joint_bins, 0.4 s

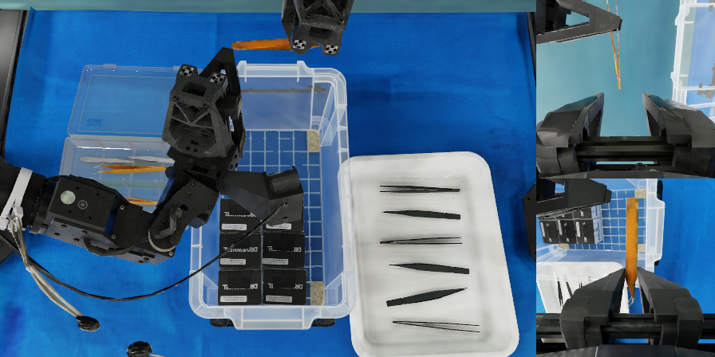R joints -27 19 -29 16 95 -23, 155 -26 266, -20 19 -96, 98 -1 -20, 11. L joints -12 8 21 82 79 -32, 117 49 255, 93 -29 -21, -22 0 -97, 41. Camera -163 -2 766, 30 2 -95, 2 -100 -1

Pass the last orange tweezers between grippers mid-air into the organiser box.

130 133 120 128 131 131 0 131 133 121 129 126 131 152
